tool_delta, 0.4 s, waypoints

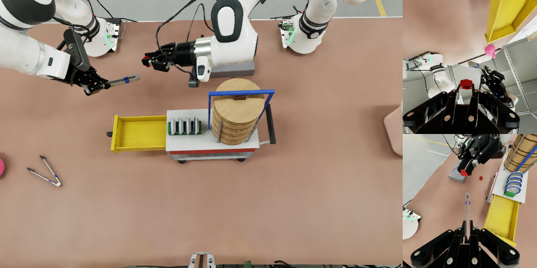R -337 632 419, 41 88 22, 43 3 -90, 16. L -193 599 493, -97 22 7, -14 -31 -94, 32. Camera 933, -2 94 35, 100 2 0

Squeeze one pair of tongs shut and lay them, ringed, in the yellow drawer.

R495502501503518494484 L492489495501490539468
